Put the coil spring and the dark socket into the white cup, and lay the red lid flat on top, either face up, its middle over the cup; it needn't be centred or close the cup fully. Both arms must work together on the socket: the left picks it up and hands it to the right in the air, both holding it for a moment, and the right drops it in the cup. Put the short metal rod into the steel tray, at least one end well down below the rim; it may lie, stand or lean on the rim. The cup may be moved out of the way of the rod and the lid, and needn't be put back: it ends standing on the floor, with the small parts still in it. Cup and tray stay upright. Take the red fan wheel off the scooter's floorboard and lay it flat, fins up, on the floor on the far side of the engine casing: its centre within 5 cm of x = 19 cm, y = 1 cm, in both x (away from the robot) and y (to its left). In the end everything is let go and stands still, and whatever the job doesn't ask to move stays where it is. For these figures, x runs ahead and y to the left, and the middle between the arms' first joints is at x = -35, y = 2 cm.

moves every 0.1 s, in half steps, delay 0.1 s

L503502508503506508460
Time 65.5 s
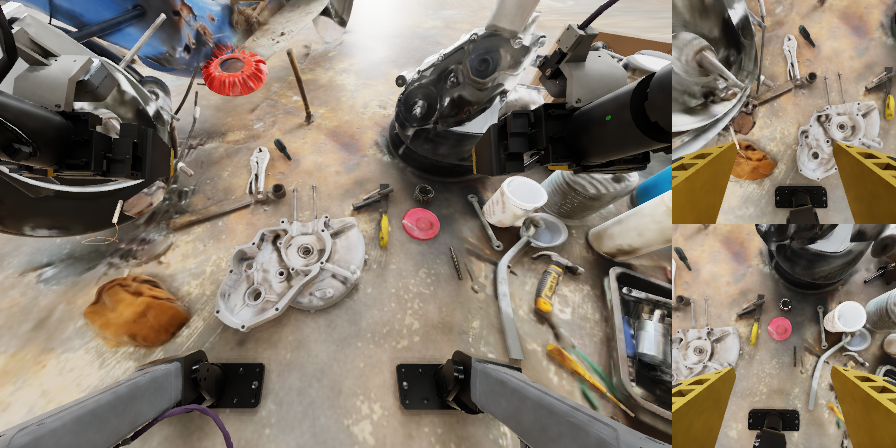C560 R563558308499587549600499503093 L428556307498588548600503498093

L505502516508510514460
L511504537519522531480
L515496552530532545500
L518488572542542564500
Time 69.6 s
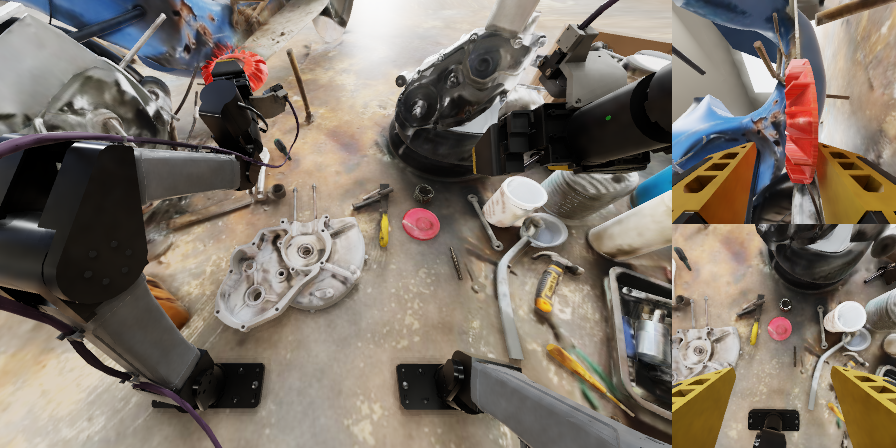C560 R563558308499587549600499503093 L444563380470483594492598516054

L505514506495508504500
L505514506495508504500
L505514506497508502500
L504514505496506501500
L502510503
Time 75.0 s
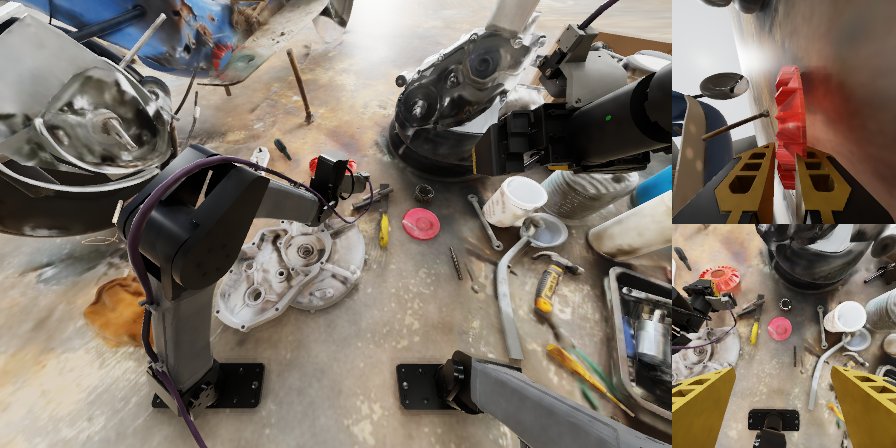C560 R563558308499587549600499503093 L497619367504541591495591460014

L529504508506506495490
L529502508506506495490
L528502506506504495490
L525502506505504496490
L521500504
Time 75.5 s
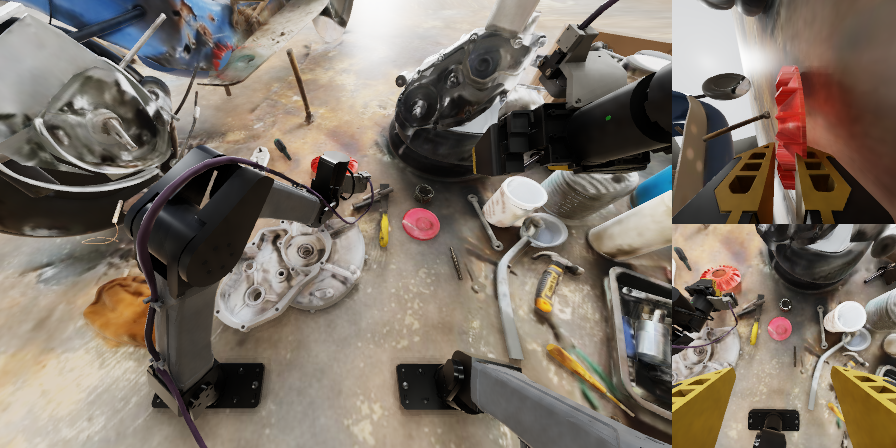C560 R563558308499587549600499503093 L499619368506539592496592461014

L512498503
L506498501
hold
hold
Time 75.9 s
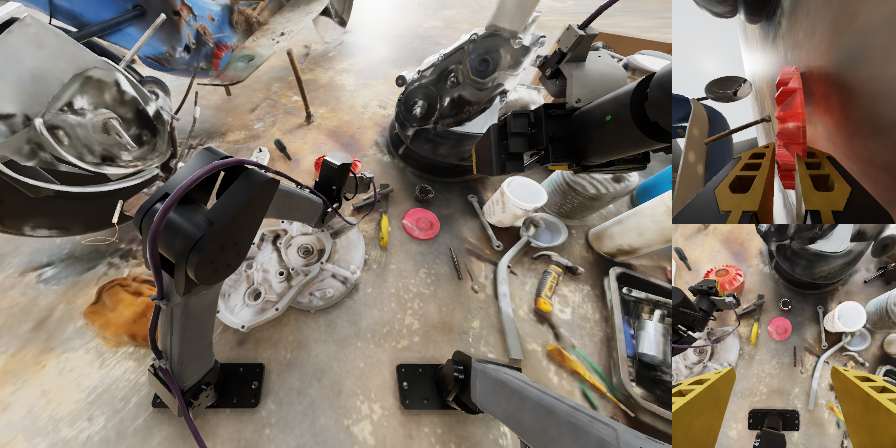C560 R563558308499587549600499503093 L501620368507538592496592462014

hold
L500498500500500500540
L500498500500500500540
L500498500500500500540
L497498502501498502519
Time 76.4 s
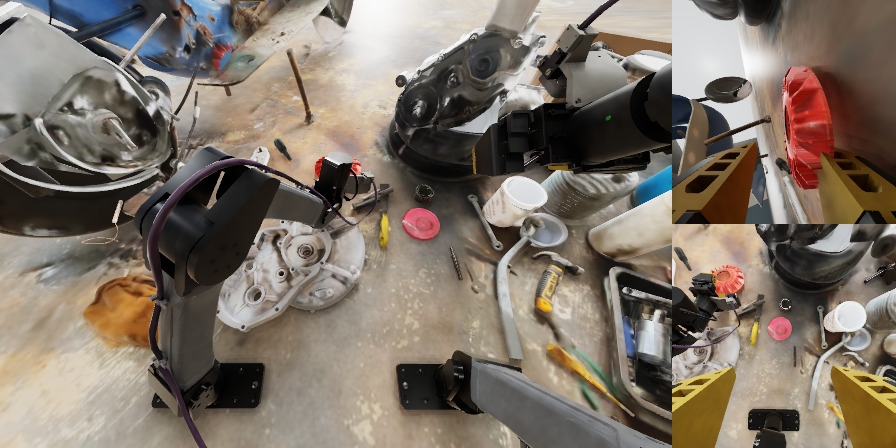C560 R563558308499587549600499503093 L501620368508538592496592462055

L496498501501498502513
L496498501
L496498501
L496498501
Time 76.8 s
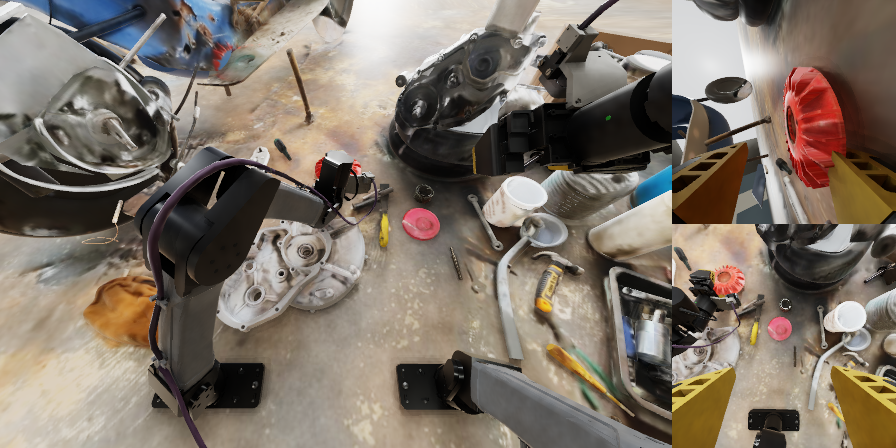C560 R563558308499587549600499503093 L501620368508538592496592462071

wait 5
L498502497493500501500
L498506494487500503500
L498510491477500503500
L497512487471500502500
L496510485468500502500
L495510481467500500500
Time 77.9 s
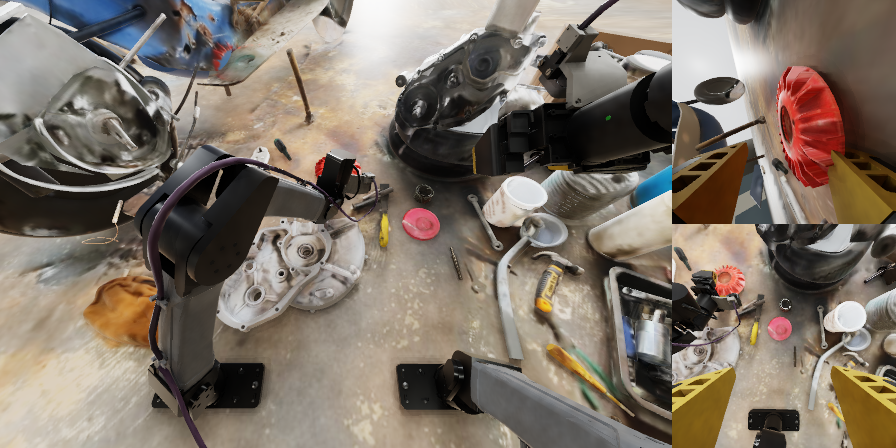C560 R563558308499587549600499503093 L501622368506545589494589455071

L494506469467500500500
L492506458469502499500
L489494440474502500500
L486482430480502500500
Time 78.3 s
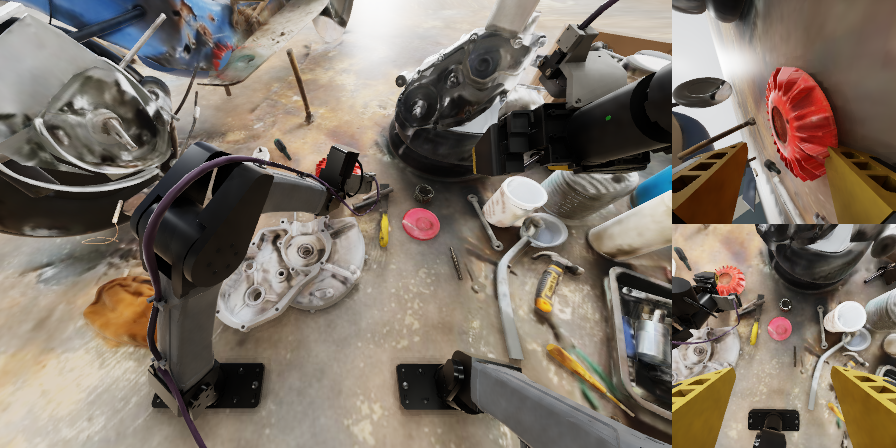C560 R563558308499587549600499503093 L501623367505555583494584445071

L483464430485496494500
L485448438486490488500
L476456456483472475500
L463474466479458466500
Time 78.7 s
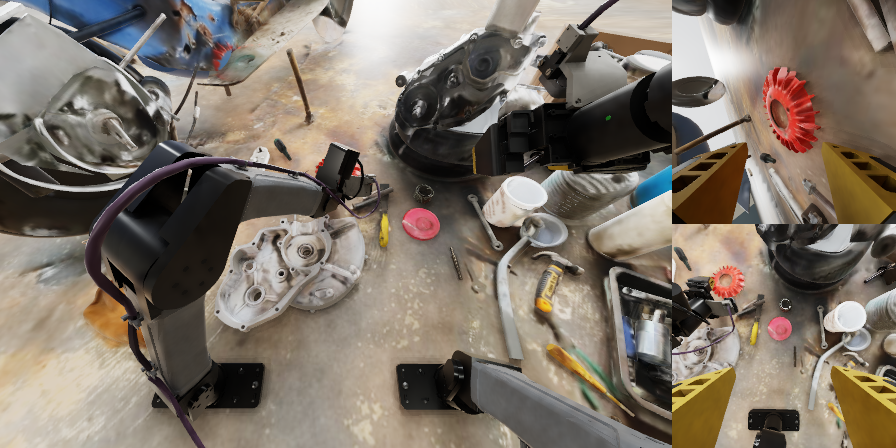C560 R563558308499587549600499503093 L500619360505559580497581441071

L448490472470438455500
L437490478467422445500
L429478484468410439500
L416482484469400438500
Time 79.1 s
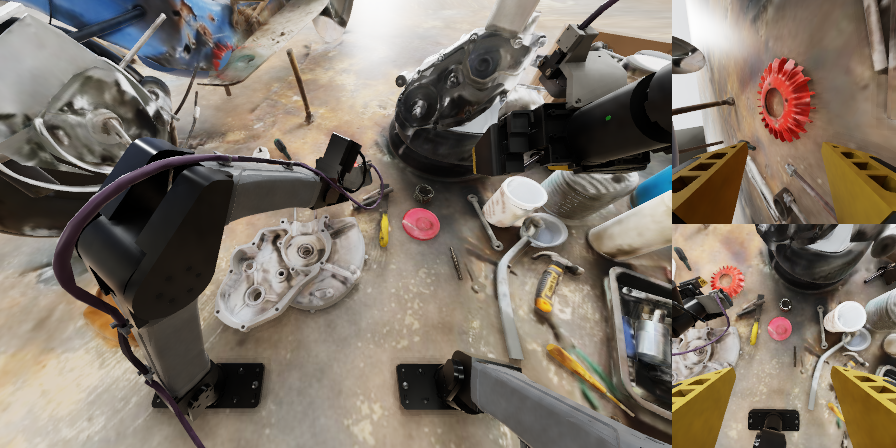C560 R563558308499587549600499503093 L498617357500568574530570435071

L409488477468396439500
L411494471467394442500
L411498468467394445500
L415504465467392447500
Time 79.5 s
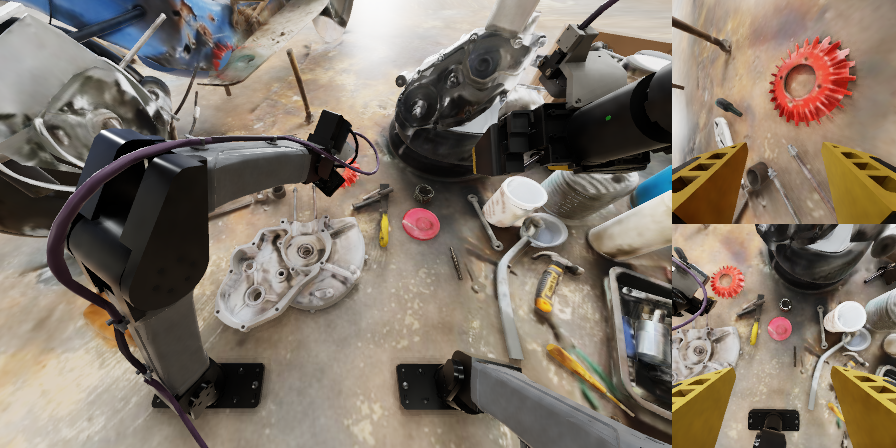C560 R563558308499587549600499503093 L487613359490577564576547455071

L415516462465392449500
L416528457462390451500
L416538451459390454500
L417536448460388455500
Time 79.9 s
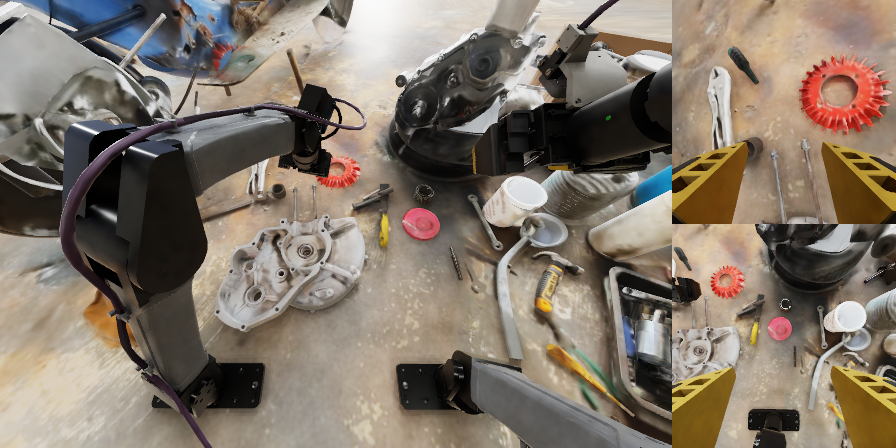C560 R563558308499587549600499503093 L477609361484585551598519498071

L418530447461390460500
L421524445463390463500
L431524445465402471500
L439526441466412476500
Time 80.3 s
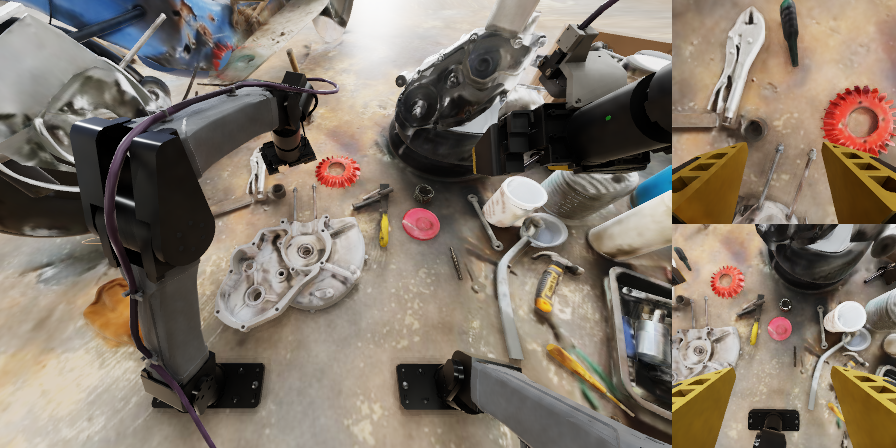C560 R563558308499587549600499503093 L466609361483592535588499547071

L451538444468434485500
L461548447470450491500
L472544451474470495500
L478534456476482498500
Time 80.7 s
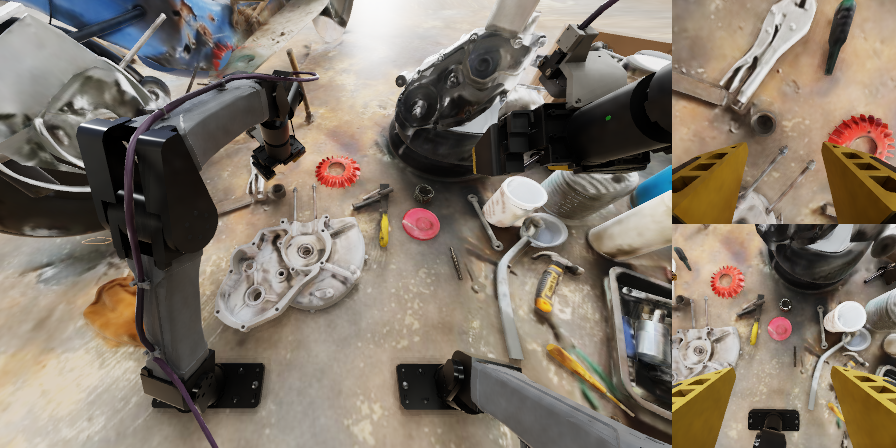C560 R563558308499587549600499503093 L461611359483595525569493572071

L482524458479488499500
L481522459478492502500
L481522459478494502500
L481522459478494502500
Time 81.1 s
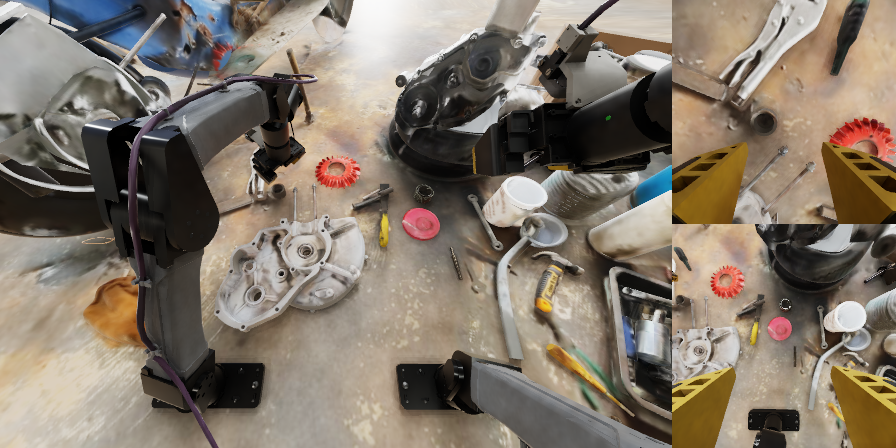C560 R563558308499587549600499503093 L461612359484596523566493575071

L482520464480496503500
L487518470484498502500
L493514478487500503500
L499506486493500501500
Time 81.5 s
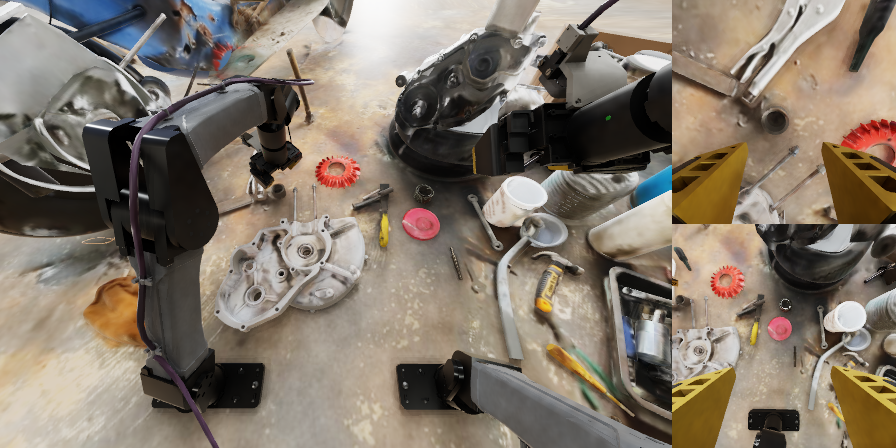C560 R563558308499587549600499503093 L459614355483597517565498576071

L498504491
hold
hold
hold
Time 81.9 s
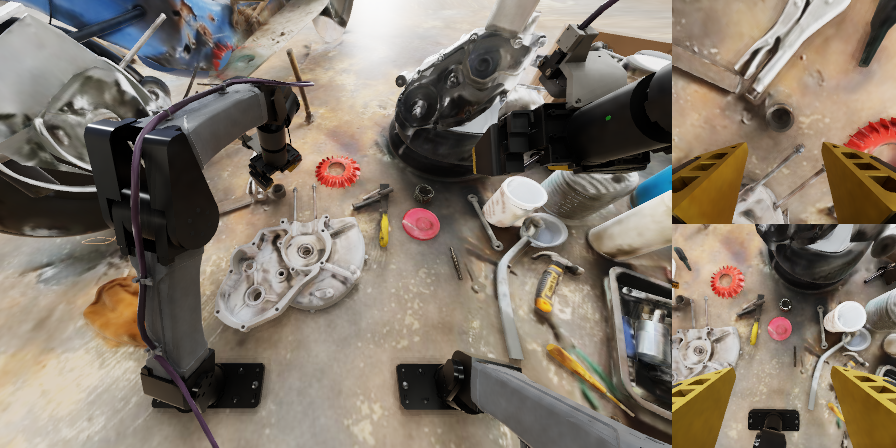C560 R563558308499587549600499503093 L459615354483598514565500576071

L494516502500500500493
L488532504500500500493
L482554509503500500495
L480566520507500499500
L488564530509502498500
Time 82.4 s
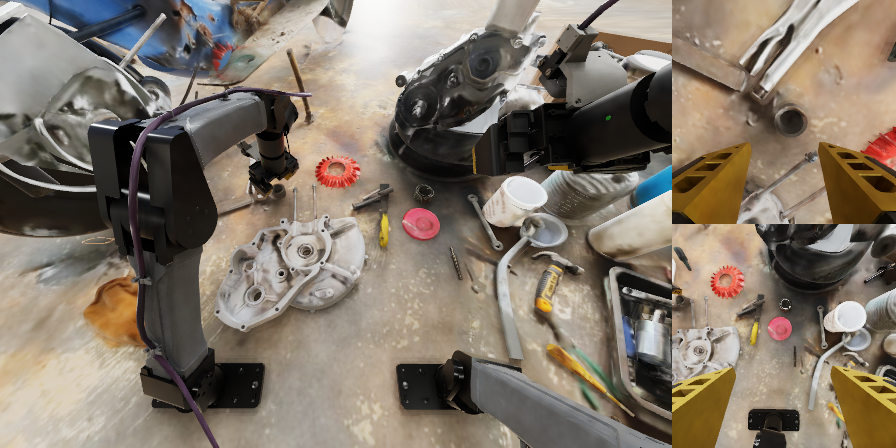C560 R563558308499587549600499503093 L456621351482598509563505577064

L494556538512504499500
L498544537512506499500
L497544528510506500500
L497528522507504499500
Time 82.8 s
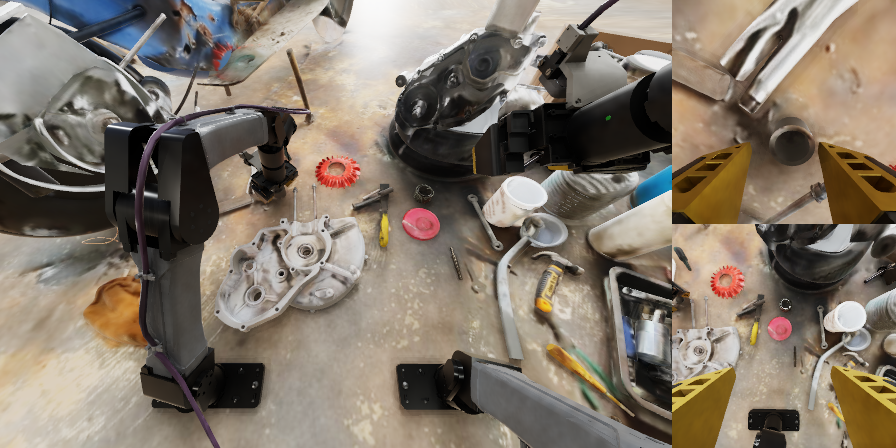C560 R563558308499587549600499503093 L454629353482598510563503578063

L501510524510504500500
L504498525510504500500
L503496523510504500500
L503498520507504499500
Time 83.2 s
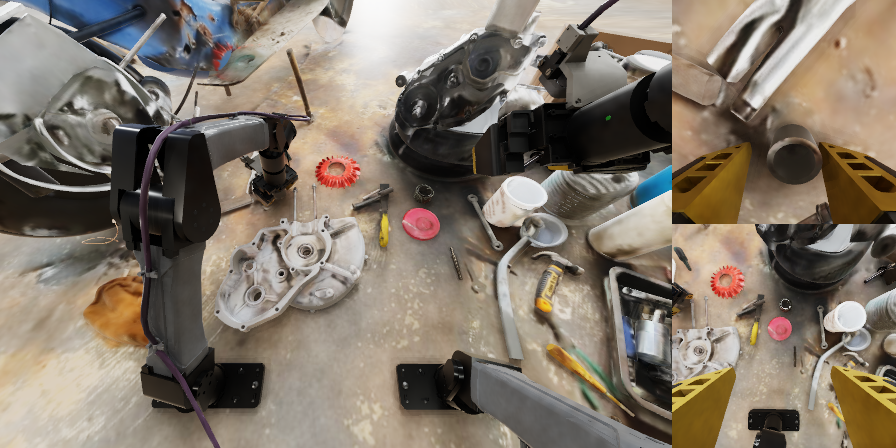C560 R563558308499587549600499503093 L454632353482598510563503578063

L503498520507504499500
L504498518507504499500
L502496516507504499500
L501496512
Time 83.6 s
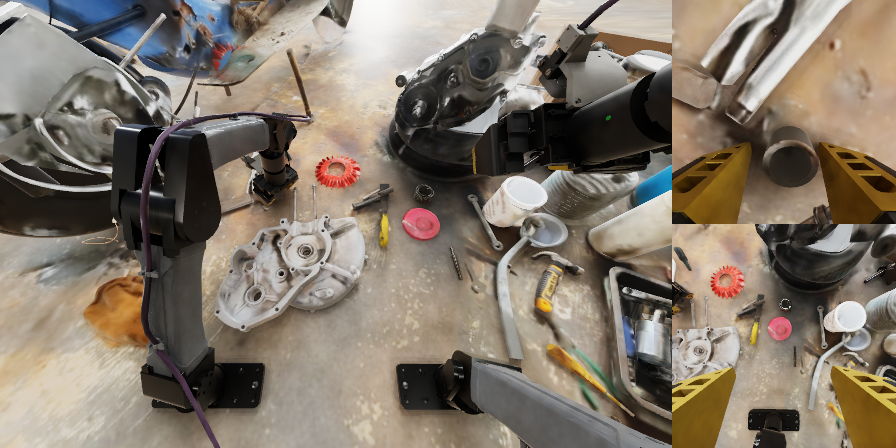C560 R563558308499587549600499503093 L454633355483598512564502577063

L499496506
hold
hold
L499498498
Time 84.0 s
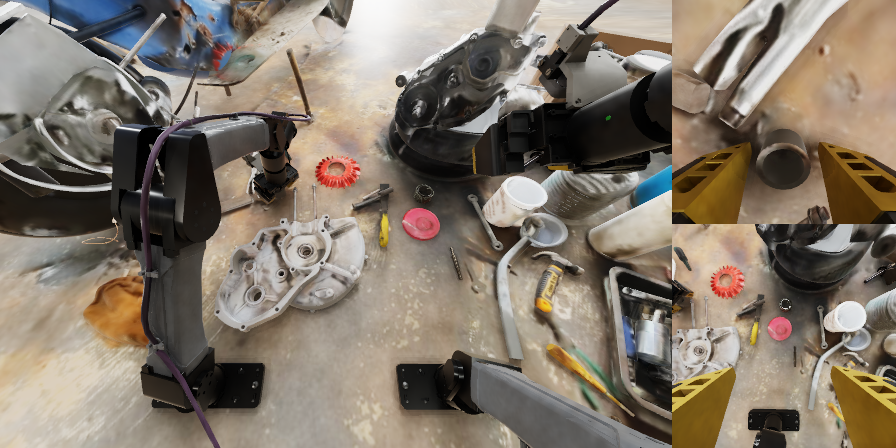C560 R563558308499587549600499503093 L454632356483598514565501576063

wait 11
L499496498
L499496498500498500460
L500496500500498500460
L500496500500498500460
L501496502500500500460
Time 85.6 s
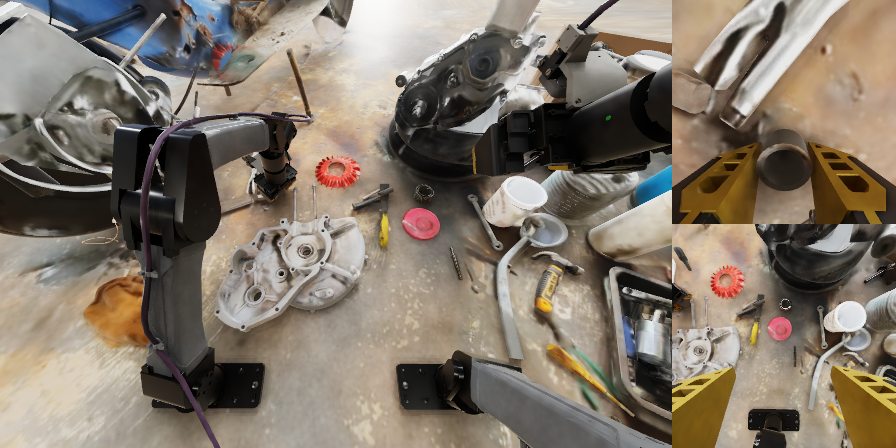C560 R563558308499587549600499503093 L454633356483598514565501576042

L501496502500500500460
L501496502500500500460
L501496502
L501496502
L501496502
L501496502
L501496502
L501496502
L501496502
hold
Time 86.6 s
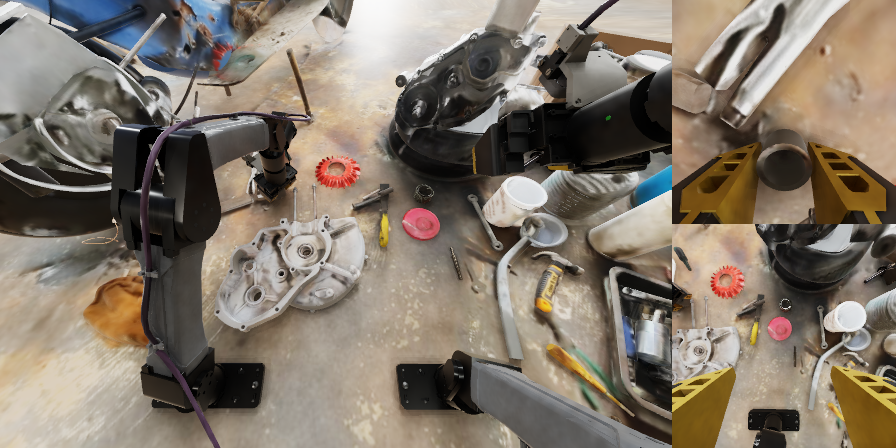C560 R563558308499587549600499503093 L454632356483598514565501576042

hold
hold
hold
R500500500500500500476 L502490499
R500500500500500500476 L503478498
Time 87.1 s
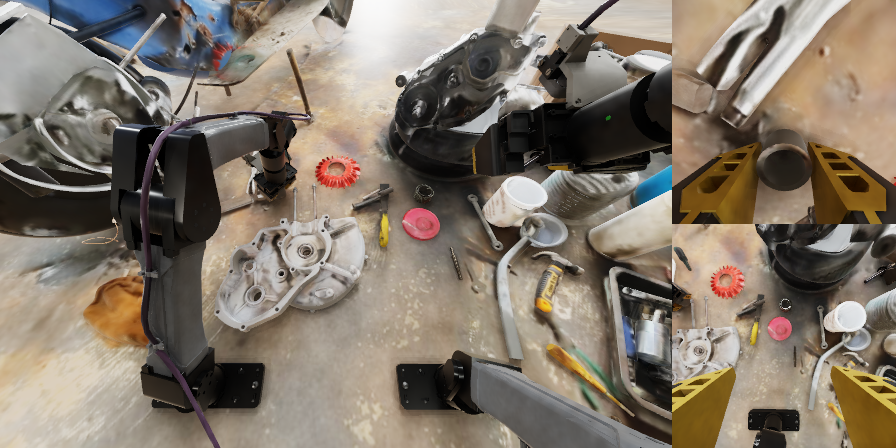C560 R563558308499587549600499503088 L454632356483598514565501576042

R500500500500500500487 L509448493502502496490
L517420486503502490490
R488502504501490504500 L541378468505514461490
R476504508501478512500 L564336452508524433490
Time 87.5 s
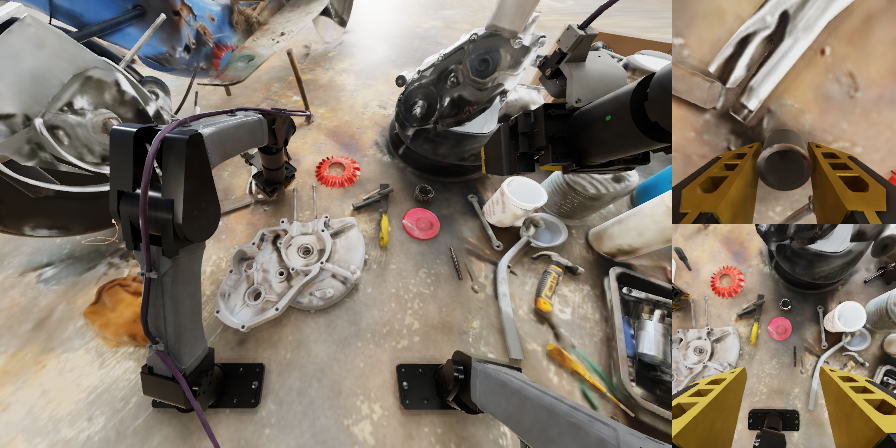C560 R563558308499587549600499503070 L455629354484598511565501576042

R447510516506452523500 L585316436514536408490
R422514523507432535500 L594324419513544396490
R393520532511412547500 L610356404512554392490
R373522538517398555500 L626376399512560389490
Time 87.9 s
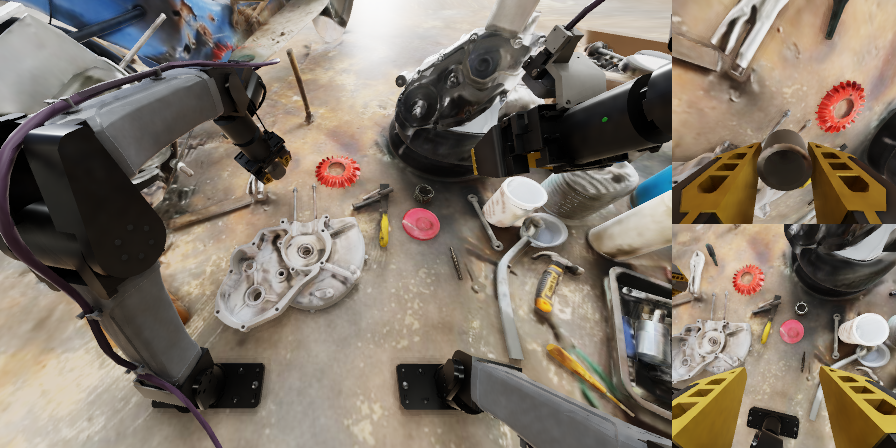C560 R556559310481585548597509523070 L463601348524595520567469567042

R357520541526394563500 L635382397517564385490
R347514541534394570500 L636368401524564382490
R337506541543398575500 L623362417533558386490
R334500541547404580500 L609358428538552389490
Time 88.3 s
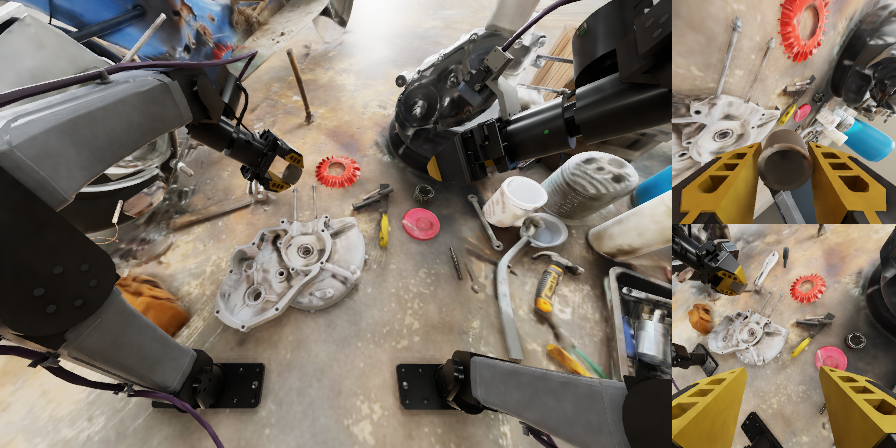C560 R538565316439571534570530565070 L479589332569572509558437552042

R347494535546420578500 L593380447537544405490
R365490532544436572500 L582404462537538420490
R401484519533460555500 L569428474531530443490
R427480511524476540500 L561444480525522457490
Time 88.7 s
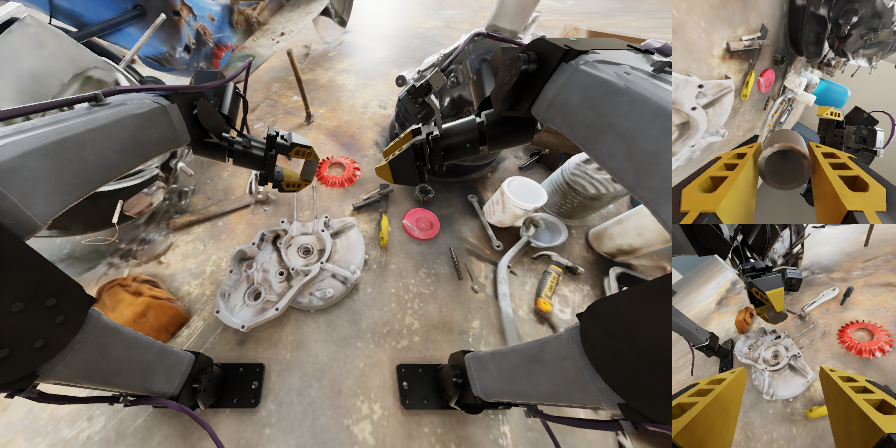C560 R516569321411543514530533590070 L490579326591541503537415538042

R458478505515488526500 L540448484521516468490
R476480501508492519500 L526452485519512475490
R486482495502494516500 L516454485517512479490
R488484491498494514500 L514458482516512482490
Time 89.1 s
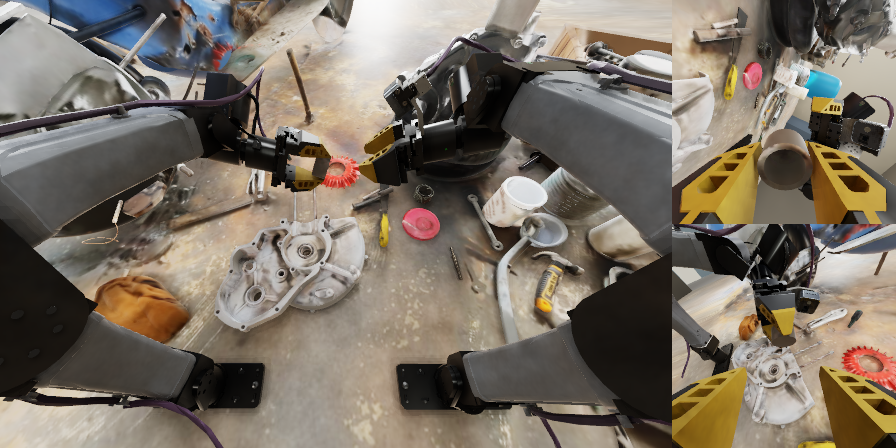C560 R511568323407534512521526594070 L495578326594533501531411534042

R490486490497496512500 L512462480515512483490
R490488490496496511500 L512462480515512483490
R491492489495496509500 L511466481513512485490
R493492491495496507500 L509474485510510487490
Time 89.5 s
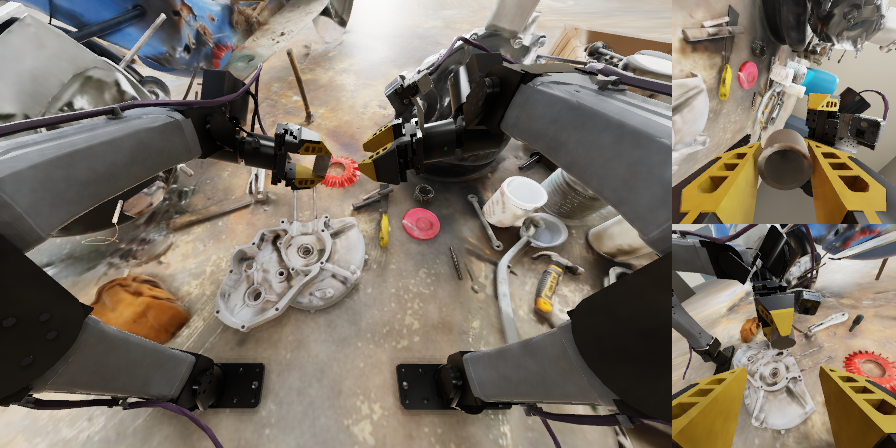C560 R510567323405530511519527594070 L496575325595530501528409530042

R495496494 L505488491505506491490
R498500494 L502498496503504495490
hold
hold
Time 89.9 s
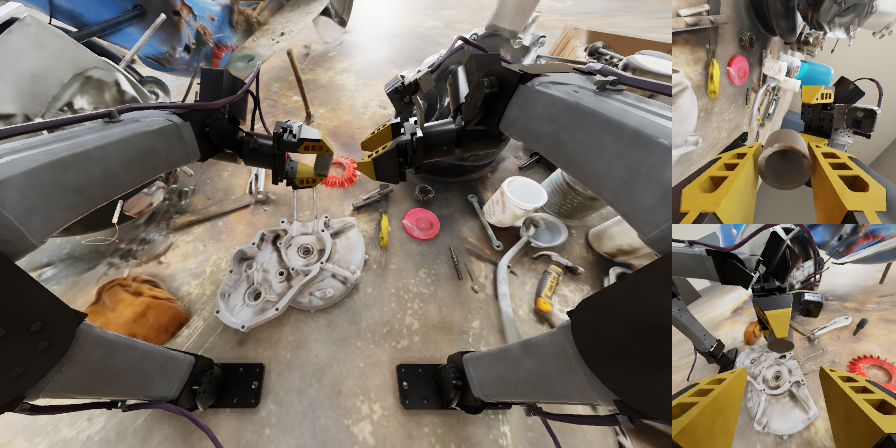C560 R509566322404528509517527595070 L497573324597525498525407526042

hold
hold
hold
hold
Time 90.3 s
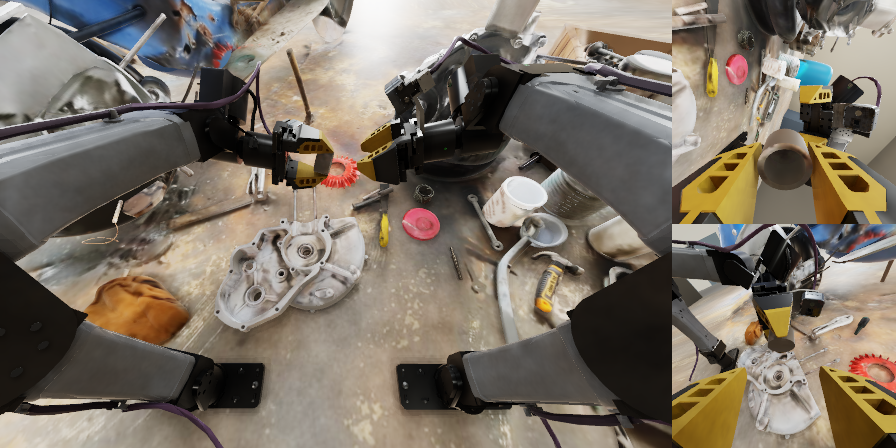C560 R509566322404528509517529594070 L497572324597525498524407526042

hold
hold
hold
R487504503
R474506503
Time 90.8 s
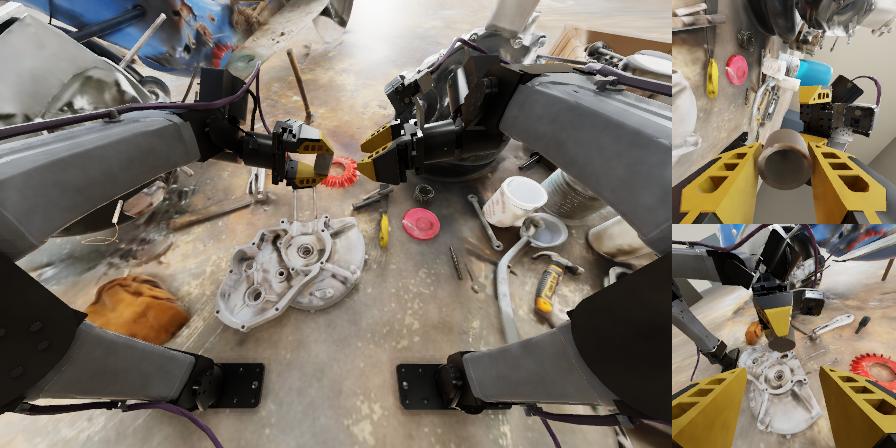C560 R509566322404528509517529594070 L497572324597525498524406525042

R455512504503502498500
R445512505505504496500
R443504512509508495500
R446494519513510497500
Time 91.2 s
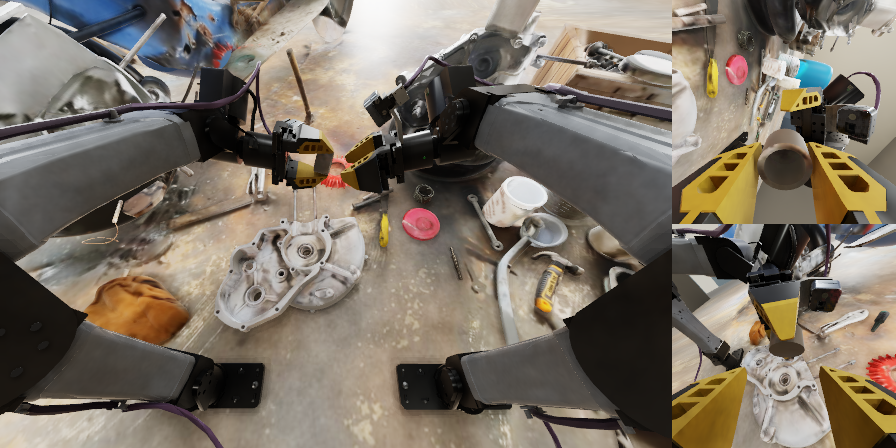C560 R501570320404528504514534593070 L497572324597525498524406525042

R457492526513512497500
R465492527513512497500
R481490525513512497500
R493488521512510499500
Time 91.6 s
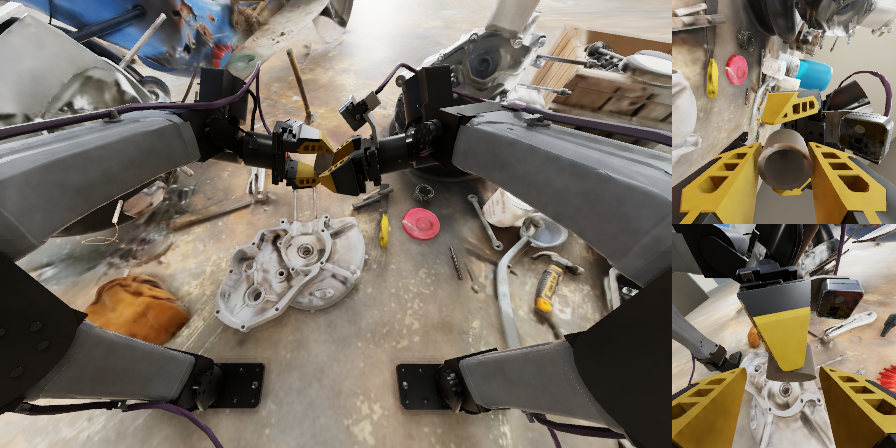C560 R493572320404529504514533593070 L497572324597525498524406525042

R502488519512510499500
R504490515512510499500
R504490515512508499500
R504492512510508497500
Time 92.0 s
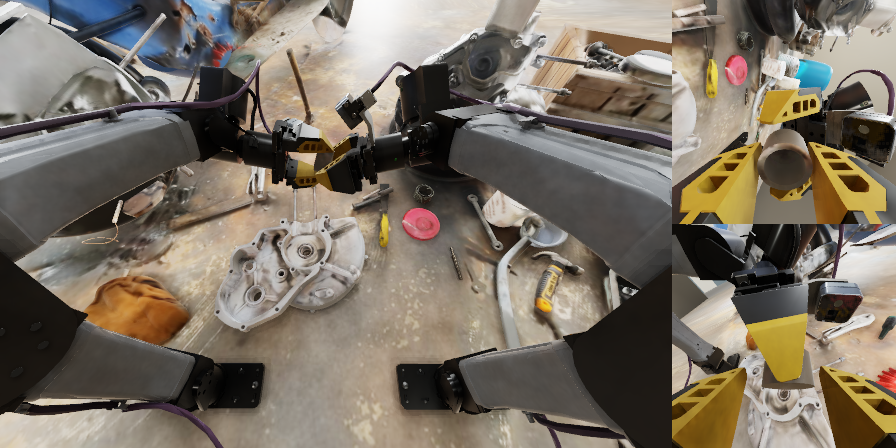C560 R492572321404528505515533593070 L497572324597525498524406525042

R503486510512506499500
R503488508509506498500
R502492503506504501500
hold
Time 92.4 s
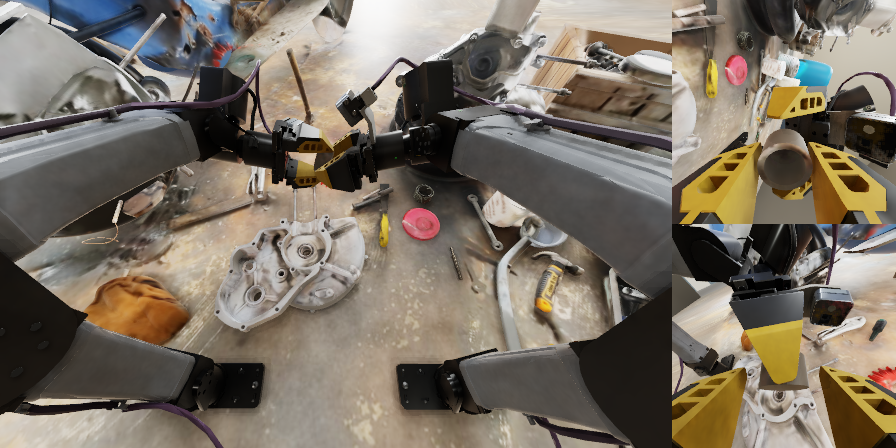C560 R493570322405529509518529594070 L497572324597525498524406525042

hold
hold
hold
R500502500499498498460
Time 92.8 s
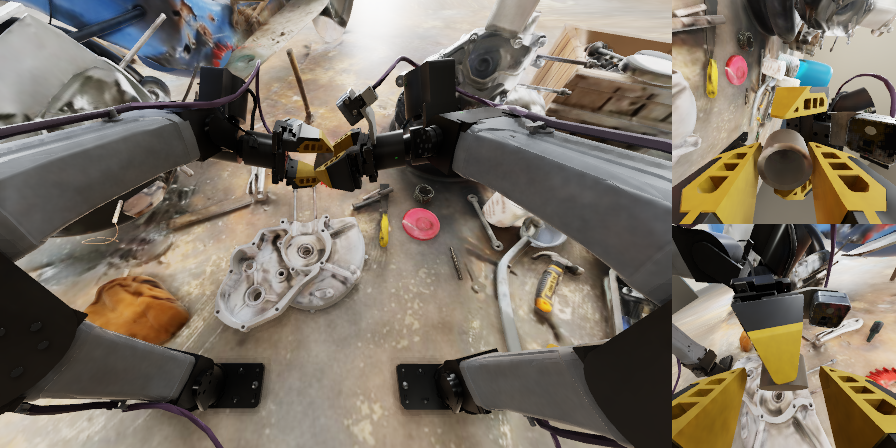C560 R493570323405529510519528594070 L497572324597525498524406525042

R500502500499498498460
R500502500499500498460
R500500500497498500460
R500500500497498500460
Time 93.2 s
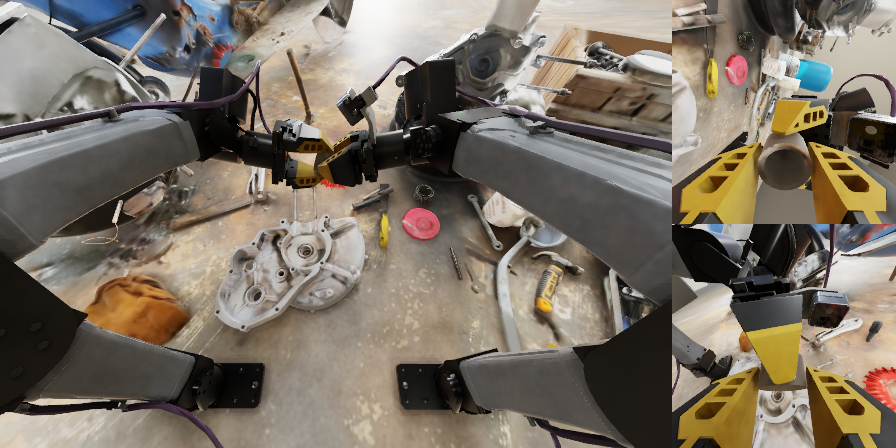C560 R493570323405529511519528594042 L497572324597525498524406526042

R500500500497498500460
hold
hold
L501504502
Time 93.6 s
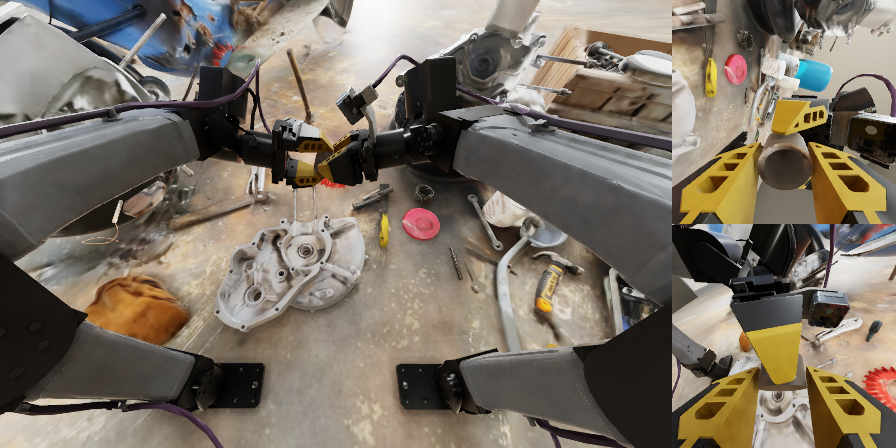C560 R493570323405529511519528594042 L497572324597524498524406526042

L500504503
L498504501
hold
hold
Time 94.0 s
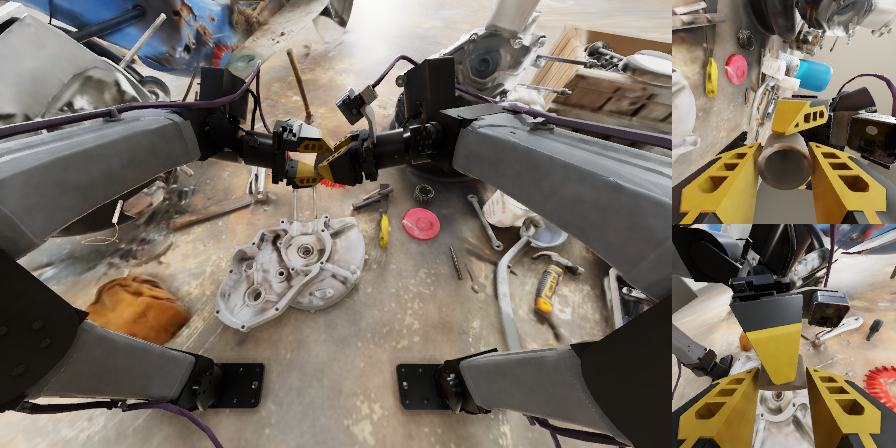C560 R493570323405530510519529594042 L497572324597524498524407526042

hold
L500502500501498502526
L500502500501498502526
L500500500501498502524
R499496498
R499494498 L500496497
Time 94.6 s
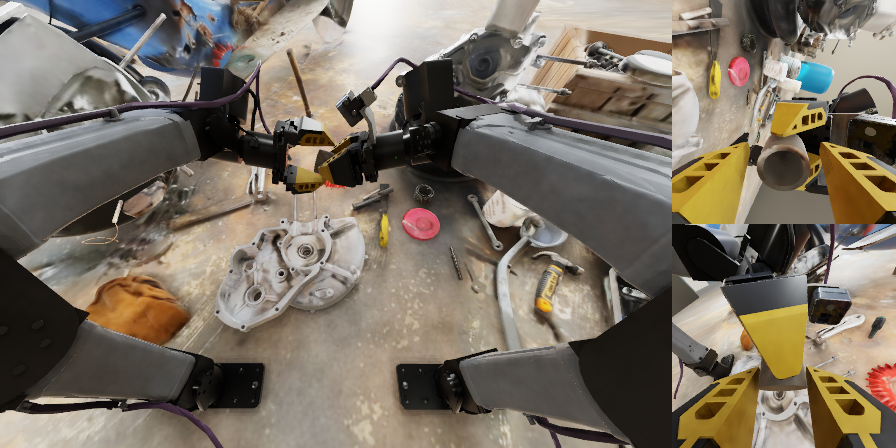C560 R493571323405530509519530593042 L497573324597526499525407526067

R500494500 L501496494
R500496500 L501496494
R498496501 L501498494
R516492500 L488494494
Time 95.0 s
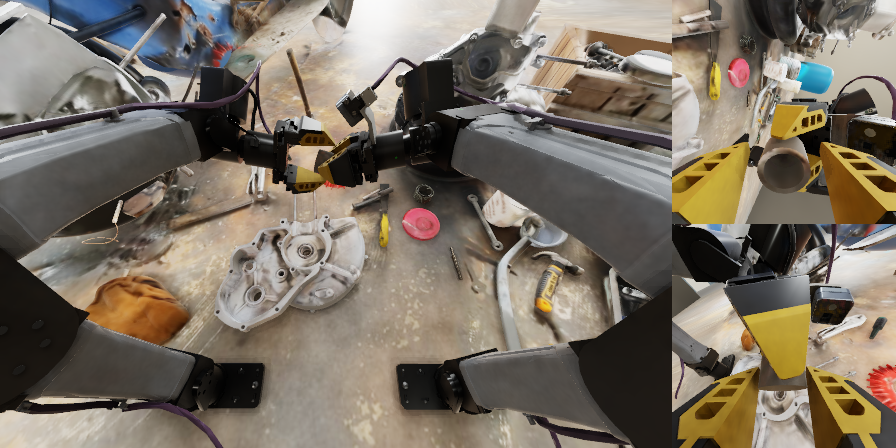C560 R493571322405530509518530593042 L497573325597526499525407525067

R534486499 L475488494
R566480494502504499490 L455484492
R593476493498508494490 L439476494
R620490495482528481490 L432470495500504497500
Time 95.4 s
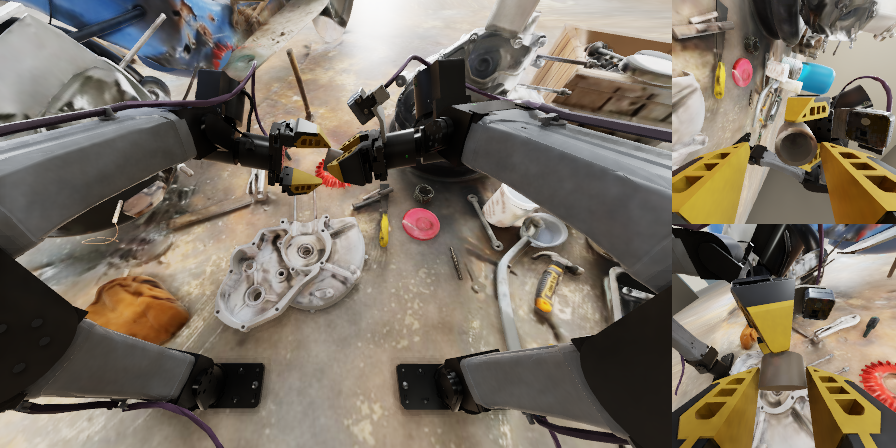C560 R499570324405530512520529593042 L493573324596527500527407525067

R635508491468544472490 L436478489497506500500
R651532491452560461490 L448492479500508510500
R662540493446570453490 L455498472506508521500
R668540498446576451490 L452498471520508542500
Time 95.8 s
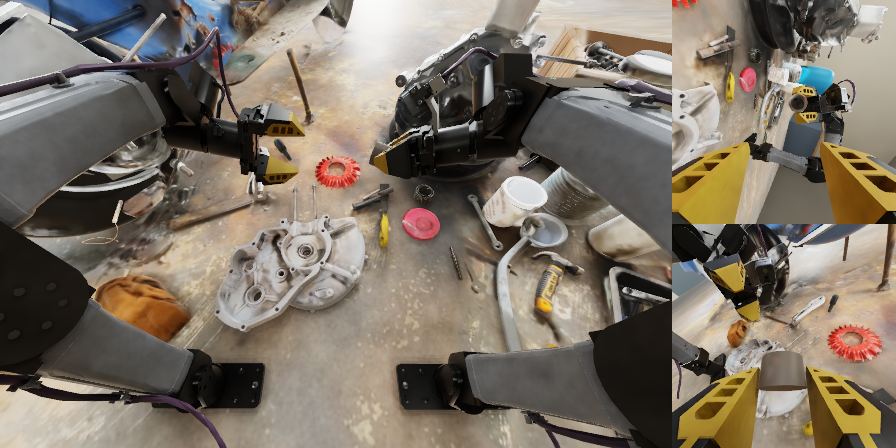C560 R521571327414542528545537581042 L483568326595531502530406519067

R673544497442580452490 L440500478532508561500
R676546495441580454490 L422500482542506579500
R680546496441582457490 L411496481547506590500
R681554498441582460490 L399492468552506599500
